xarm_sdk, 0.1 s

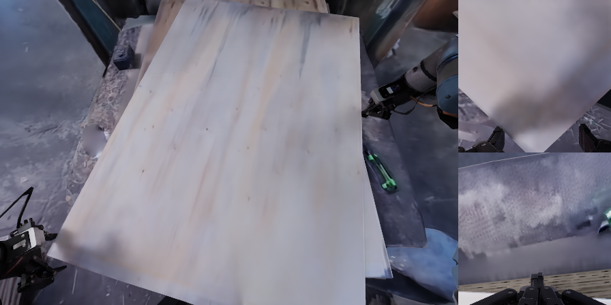R 802 -467 97, 6 16 -98, -98 20 -2, 0. L 327 489 88, 0 0 -100, -84 -55 0, 87. Camera 398 8 665, 39 2 -92, 3 -100 -1
right.set_servo_cartesian([802.3, -466.8, 97.1, -178.6, 9.9, -101.5])
right.set_gripper_position(5)
left.set_servo_cartesian([326.7, 489.0, 88.0, -180.0, 0.0, -56.7])
left.set_gripper_position(846)

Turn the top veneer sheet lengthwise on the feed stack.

right.set_servo_cartesian([813.2, -464.2, 96.0, -176.7, 10.2, -99.1])
right.set_gripper_position(0)
left.set_servo_cartesian([309.1, 470.0, 88.2, -180.0, 0.0, -54.7])
left.set_gripper_position(847)
